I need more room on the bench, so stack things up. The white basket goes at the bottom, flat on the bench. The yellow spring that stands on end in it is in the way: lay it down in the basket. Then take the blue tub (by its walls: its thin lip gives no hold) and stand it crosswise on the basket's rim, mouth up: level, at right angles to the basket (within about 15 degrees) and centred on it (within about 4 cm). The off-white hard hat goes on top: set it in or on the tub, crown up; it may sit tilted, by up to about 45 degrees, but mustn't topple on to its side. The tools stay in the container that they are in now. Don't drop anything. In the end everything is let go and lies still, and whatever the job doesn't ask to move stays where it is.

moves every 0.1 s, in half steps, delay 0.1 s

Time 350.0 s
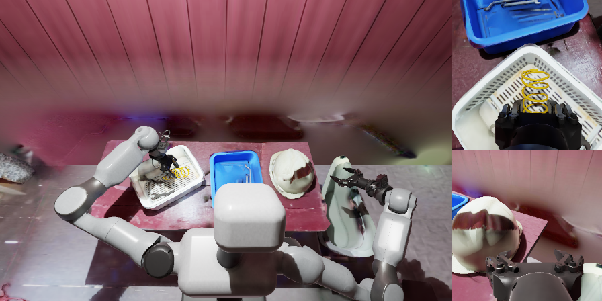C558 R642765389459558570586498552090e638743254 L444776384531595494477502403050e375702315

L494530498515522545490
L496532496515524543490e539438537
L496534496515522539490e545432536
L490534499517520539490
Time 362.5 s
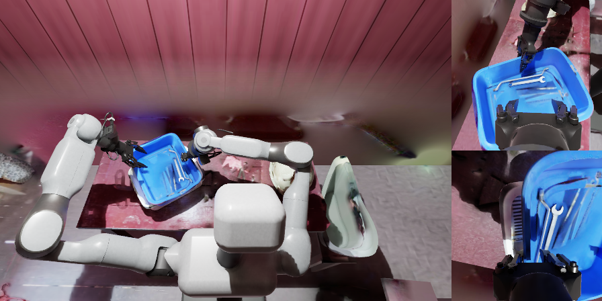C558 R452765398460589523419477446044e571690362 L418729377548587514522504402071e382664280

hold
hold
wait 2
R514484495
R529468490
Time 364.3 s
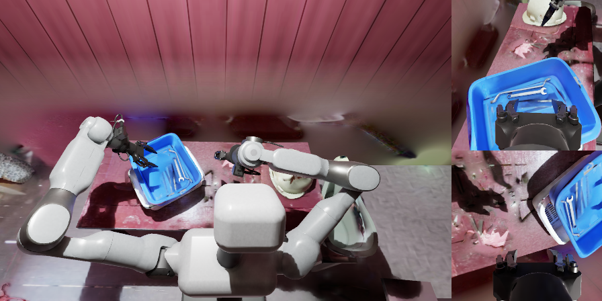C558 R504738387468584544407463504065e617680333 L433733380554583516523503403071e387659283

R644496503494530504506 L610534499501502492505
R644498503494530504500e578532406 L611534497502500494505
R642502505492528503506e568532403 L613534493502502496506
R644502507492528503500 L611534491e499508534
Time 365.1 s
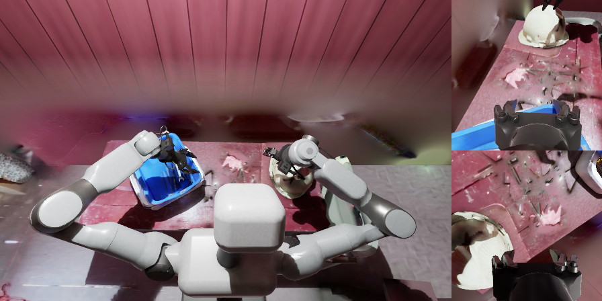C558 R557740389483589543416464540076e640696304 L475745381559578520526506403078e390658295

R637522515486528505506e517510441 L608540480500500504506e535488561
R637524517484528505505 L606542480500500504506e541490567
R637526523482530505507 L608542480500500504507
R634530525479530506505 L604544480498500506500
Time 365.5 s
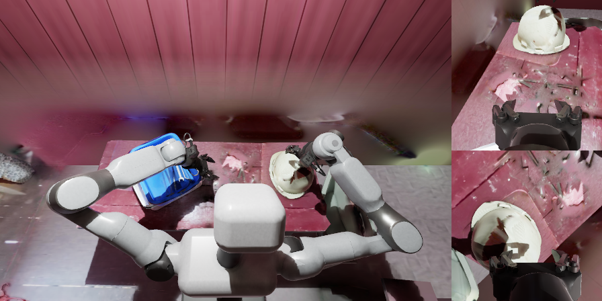C558 R587746393488593534428468562083e643698295 L500754379557579523528508404084e401654309

R630540528473530506500 L602548480497500508500
R626548532471530506500 L600552482497498508500
R613566539465530507500 L598556482493498508500
R601580542461530511500e442416596 L596556483491498507500
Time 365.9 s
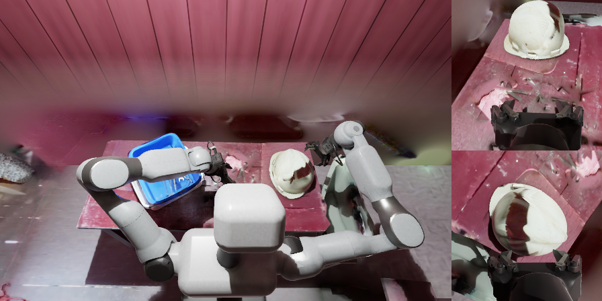C558 R609754399488597520442476578086e640692298 L518763375552582522529507405086e416651322

R575578542463526509500e431424615 L583552492493498508500
R559568537466524503500 L571548494493498508500e561534567
R530554528472516504500 L550536498494498506500e536538555
R516548521478510502500 L541526495494498502500
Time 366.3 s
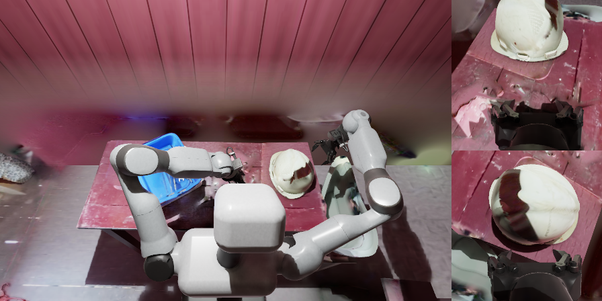C558 R621768408479598498458493591086e628681318 L535775373547587518531503405086e433654336

R511526513488504499500 L522512500
R510510503496502496500 L508502501
L502498504
hold
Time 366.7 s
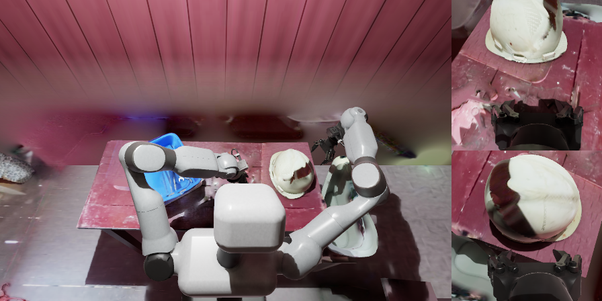C558 R622772409480598493460498592086e622680327 L537776373546587517532502405086e436657339

hold
hold
R498514498 L504506504
R494530500 L506512504
R492546495 L508518505
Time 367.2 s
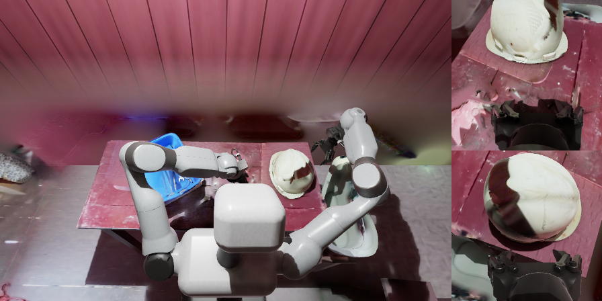C558 R621774410480598494460497592086e622680327 L538777373546587517532502405086e436658340

R493556491 L510520505e496530526
R491560489e495506512 L512524505e494536530
R491560489e493506513 L516522503
R493550489 L514524505
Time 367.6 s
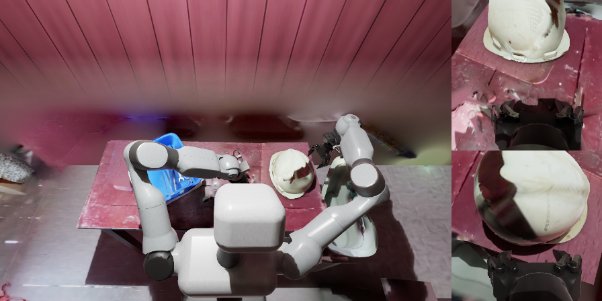C558 R620785409479598495461497592086e623682328 L540782374546587517532502405086e437663345

R493542491 L514526505
R487528493 L514528505e502536526
R483518491 L513528507e498542530
R479508488498498502500 L516524503
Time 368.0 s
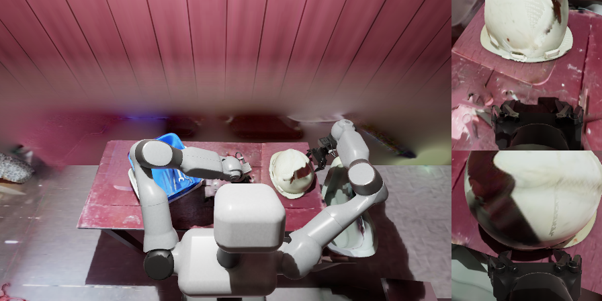C558 R618791408480598494461498592086e622683329 L543788375546587517531502405086e439668349

R475502488498498504500 L513522507
R465500485497500508500 L514520505
R455500482495500510500 L510520505e499532518
R446500478495498512500 L506516504e493534517
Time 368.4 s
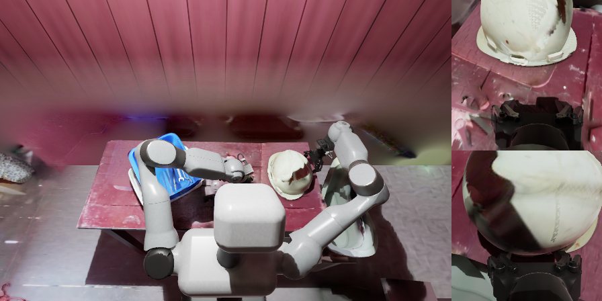C558 R612792405476597491461498592086e623682328 L545792376546587517531502405086e440673352

R440498475495498512500 L508512503
R436498473495498512500 L508504505
R436498475495498514500 L510502505
R438498475495498514500 L516500505
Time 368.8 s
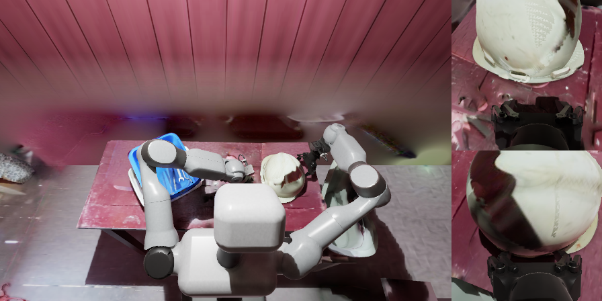C558 R600792400468594488460498592086e624682327 L547793376546587517532502405086e440677354

R444498476495498512500 L517500507e505520510
R451498480495498510500 L517500509e503522510
R459498483497498508500 L519500510
R471498488498498506500 L513498509
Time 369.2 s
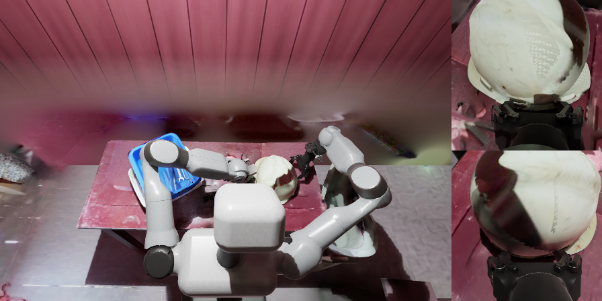C558 R592792396463592485460498591086e624682326 L549794377546587517532502405086e441679356

R475498490498498506500 L513496507
R479490492 L511486509
R481484492e492484501 L511476511
R480466494e490476495 L511458511
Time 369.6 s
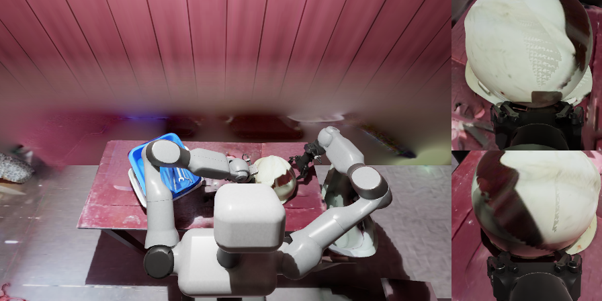C558 R590791395461591485460498592087e624681325 L549794376544588516531501405087e442678355

R484452495 L515440511
R482438497 L515426513502500494500
R482432497 L515418511502500494500
R482454499 L515442513504500494500
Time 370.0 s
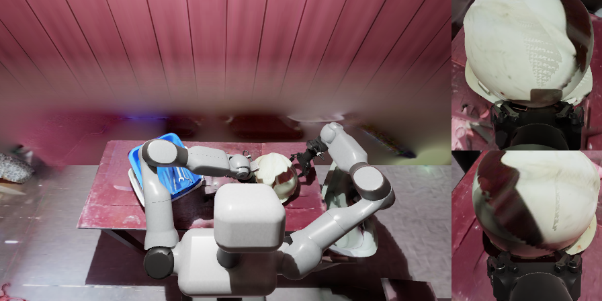C558 R590780395461591484460499592087e624678323 L549784376544589514531500405087e441674353

R484480499 L515468515504500494500
R482494495 L513484511
R482496495 L513484511
R482496495 L513484511
R482496495 L513484511
R482496495 L513484511
R482496495 L513484511
R482496495 L513484511
R482496495 L513484511
R482496495 L513484511
R482496495 L513484511
R482496495 L513484511
R472484496500498502500 L503474514504500494500
R462470497502500500500 L493464515507500492500
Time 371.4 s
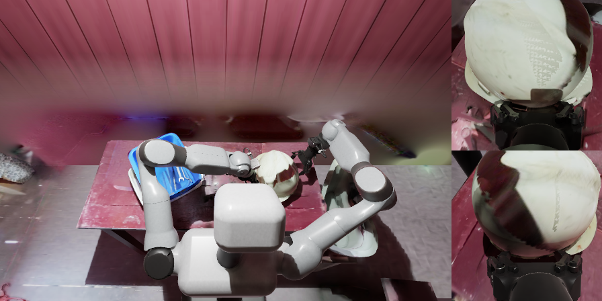C558 R590778395462591485460498592087e623676322 L549782377544588515531501405087e439672351

R450454500 L480452519507502490500
R442446499504500498500e469450492 L472444520507504490500e461460465
R428432500506500496500e459436487 L458436521509504491500e452450450
R420422500506500494500 L448430522511504491500
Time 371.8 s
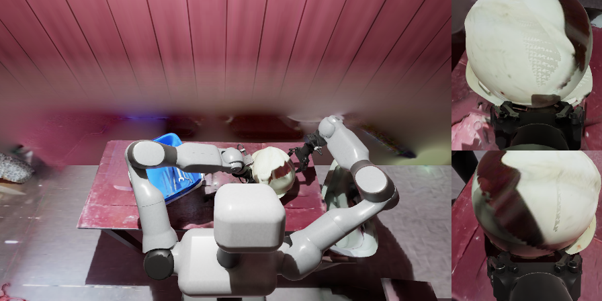C558 R582768396464593489463497593087e619668320 L541773379548586517528503404087e429667345

R410416501506500494500 L440426523511504489500
R404416500506500494500 L434424523511504489500e429462430
R400418502508500497500 L430426523509504489500e436460423
R396422500508500497500 L426428522509504491500
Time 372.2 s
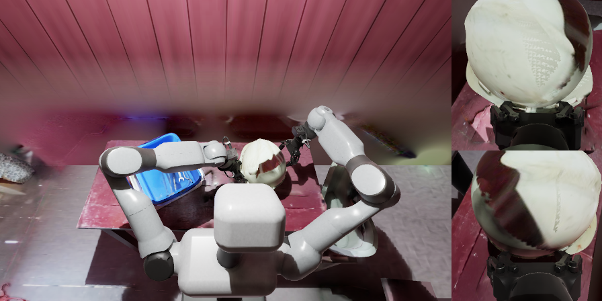C558 R567753398469595495467495594087e610657317 L525761382553583519525506403087e415661333

R392426500506500498500e437446491 L422432520509504493500
R390430499506498500500e434452495 L420434520509504493500
R390438497504498498500 L420438518508504495500e448488426
R386444497504498498500 L417444516508504495500e458486426
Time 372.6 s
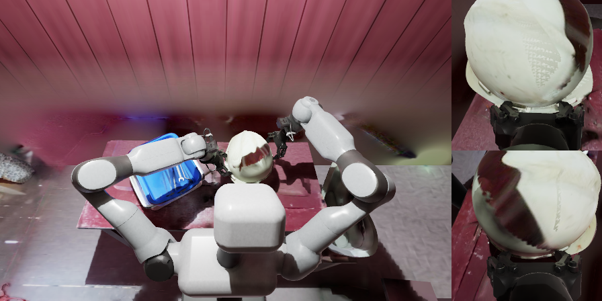C558 R549740399471596499469491595087e600649315 L507750385555581521523509403087e402659319

R382450499504498502500 L412448517508502497500
R380454499504498504500 L410452517506502498500
R378464496504498504500 L409458515
R376472498502496506500 L407462515506502496500
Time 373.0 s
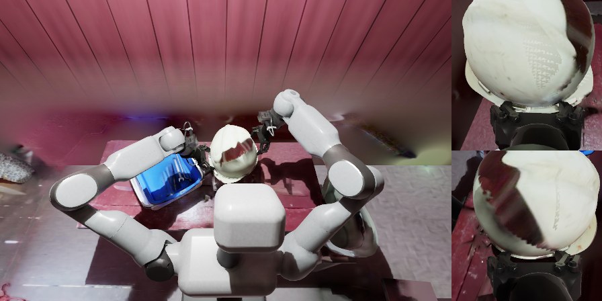C558 R528731400471596503471488595087e589644317 L487743387555581522521513403087e393660306

R376484496499496508500 L407472511506500498500
R376492494499496508500 L405476509504500502500
R376498492500496506500e467512540 L405482507504500502500
R376498494501494508500e470518544 L407486509504500502500
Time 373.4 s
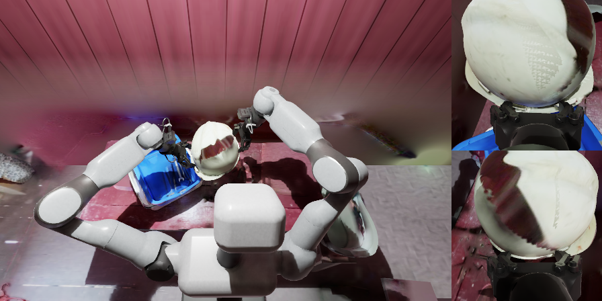C558 R510729400468595504472487595087e581643321 L468741389553582523520515403087e385664298

R376502492499494510500 L407492505
R379506488499494508500 L409492503504500500500
R381510489500494506500e460522545 L411498503
R385512487500494506500e466530549 L416502501504498500500
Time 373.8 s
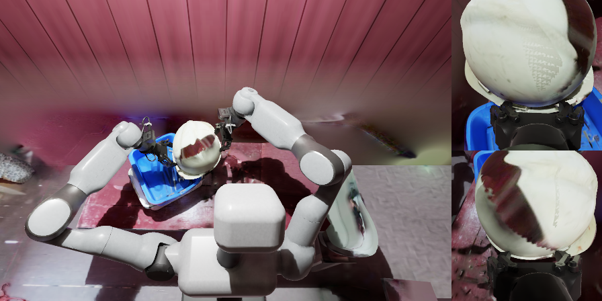C558 R487730401464593505472484595087e572646329 L445742390550583525520517403087e379671289

R385516487499492508500 L418510500e466554469
R389520485502492504500 L422512498506498498500e464562469
R395528484502492500500 L428522496506498496500
R399532482502492498500e447532540 L432526493504496498500
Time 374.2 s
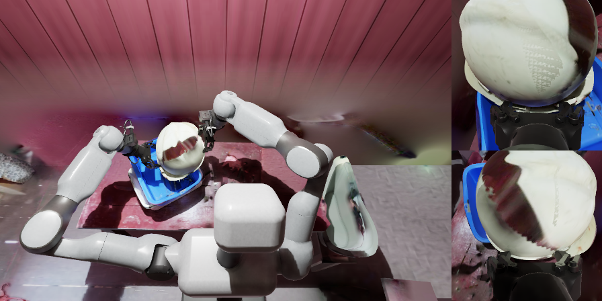C558 R468734401463593506470482593087e564651336 L426746389548583528522520405087e373681283

R417540481502492498500e463536541 L448538492504494502500
R431544479502492500500 L462544493504494506500
R459546481502496500500 L486542495501496512500
R475544480502498500500 L502538496499496518500
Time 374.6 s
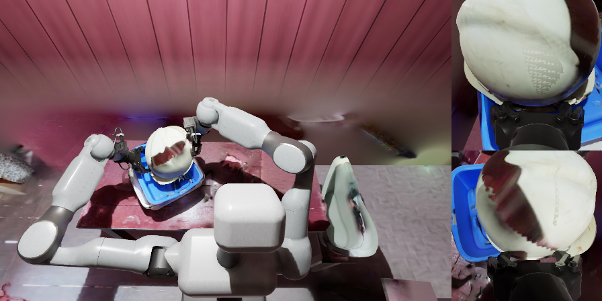C558 R458741401464593508467479592087e558655341 L416755388542585532526522406087e370687279

R483532481 L512526497497498516500
R486524479498496500500e503516516 L514518495497500512500
R489510483e509516515 L508506497e498506502
R493500483 L504498496e492516495
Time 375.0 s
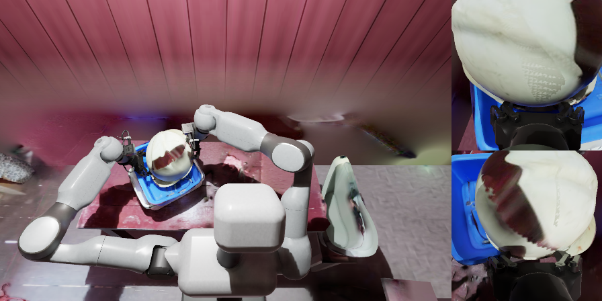C558 R457748400466594510467478592087e558657343 L414761388531590531526523406087e371684281

R501492488 L500496496
R506490494 L490494495
R510478495 L485484493
R514468495 L483472491
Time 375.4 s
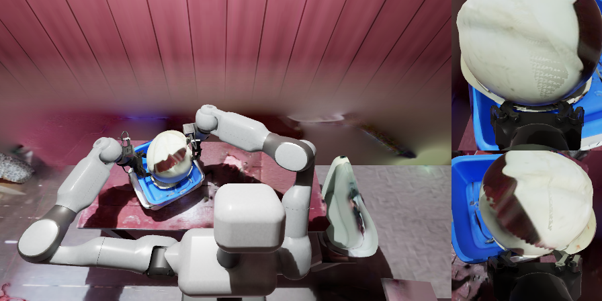C558 R459746399465593509466479592087e560657343 L413760386532590530525523406087e371686279

R508476499 L488482495
R502490500 L496496500
hold
hold
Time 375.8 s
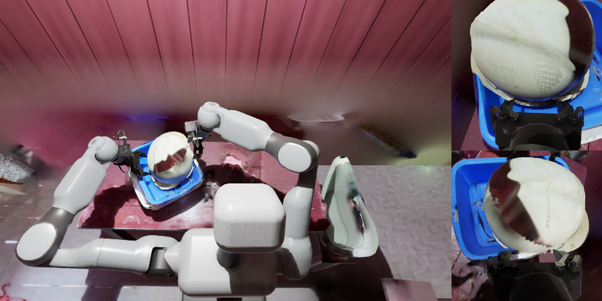C558 R460743399465593509466479592087e561656342 L412758386532589531526523406087e371686277

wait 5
R506486498 L496484498
R512472497500502502500 L494468494500496500500
R524448502 L487444487502492502500
R534436501500502504500 L484428479502492504500
R538432507500504506500 L476412468502492506500
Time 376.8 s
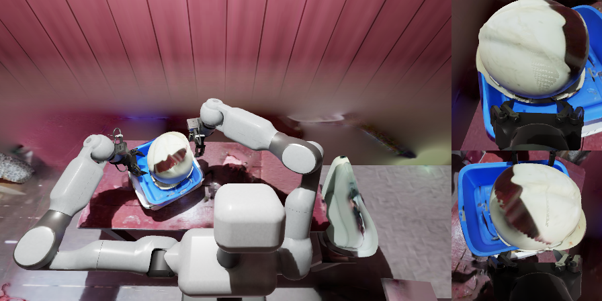C558 R464735398464593508466479592087e565653339 L410748383530590532529523407087e372683273

R541436513499504508500 L471404458502490506500e526450448
R535452513502504506500 L471412462502490504500e534442447
R529466512 L471426464502490504500
R516484503 L480450474500492504500
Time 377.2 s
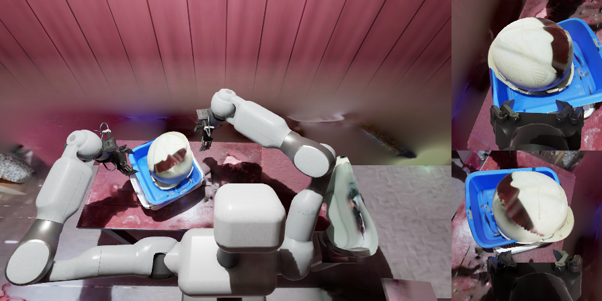C558 R471725400461591509469478593087e571651336 L404731374525591534534524409087e377675265

R506494502 L487462483500494504500e532454474
L495480492e527462484
L494492498
hold
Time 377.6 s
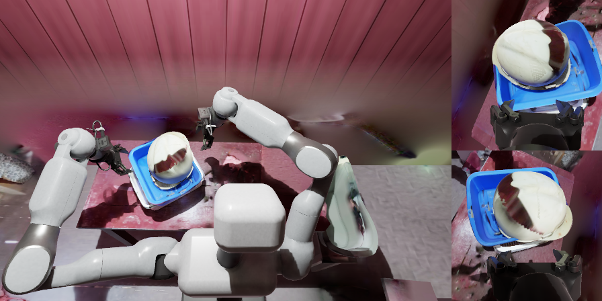C558 R471724400461591509469478593087e572651335 L403726372523591534536525410087e380670261

hold
hold
hold
hold
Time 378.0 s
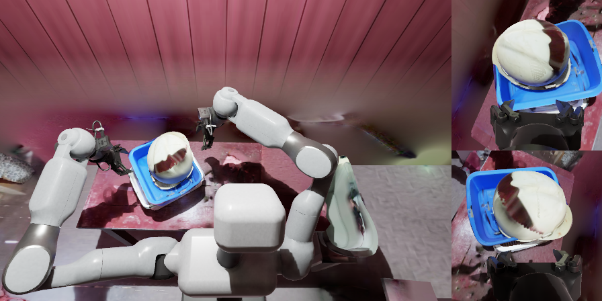C558 R471724400461591509470478593087e572651335 L403726372523591534536525410087e380670261

hold
hold
hold
hold
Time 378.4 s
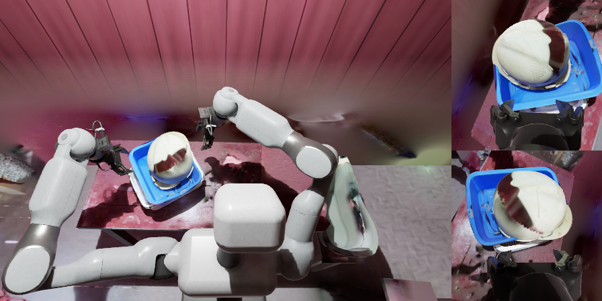C558 R471724400461591509470478593087e572651335 L403726372523591534536525410087e381670261

hold
hold
hold
hold
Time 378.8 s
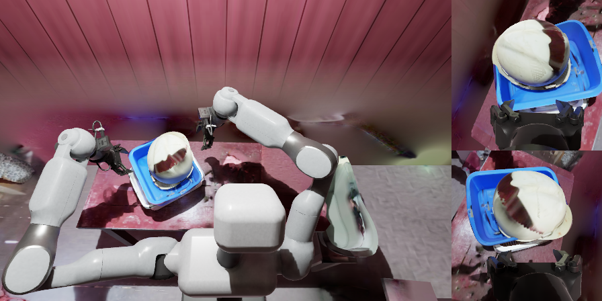C558 R471724400461591509470478593087e572651335 L403726372523591534536525410087e381670261

done
